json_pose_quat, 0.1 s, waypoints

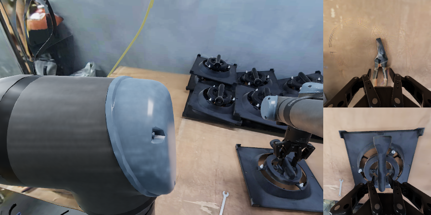R 457 -349 103, -22 -2 -98, 13 -99 -1, 48. L 371 178 31, -2 0 -100, 2 -100 0, 62. Camera -117 27 729, 78 18 -60, 22 -97 0
{"right": {"position": [0.457, -0.349, 0.103], "rotation": [0.004, 0.992, 0.066, -0.109], "gripper": 0.048}, "left": {"position": [0.371, 0.178, 0.031], "rotation": [0.002, -1.000, -0.008, 0.012], "gripper": 0.062}}

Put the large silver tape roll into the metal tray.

{"right": {"position": [0.453, -0.344, 0.160], "rotation": [0.007, 0.992, 0.066, -0.104]}, "left": {"position": [0.360, 0.227, 0.094], "rotation": [0.003, -1.000, -0.008, 0.015]}}
